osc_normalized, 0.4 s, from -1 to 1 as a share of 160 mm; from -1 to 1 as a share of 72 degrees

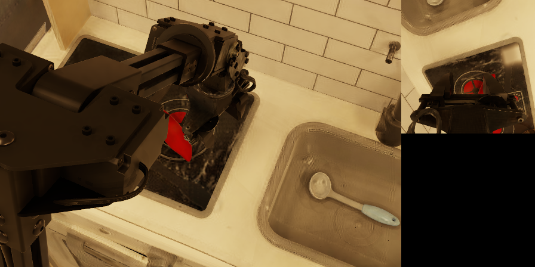R 327 -1 70, 11 0 -99, -95 31 -10, 41. Camera 8 -126 632, 46 21 -86, 42 -91 0

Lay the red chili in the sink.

[-0.016, 0.305, -0.060, 0.015, 0.052, -0.060, -0.54]
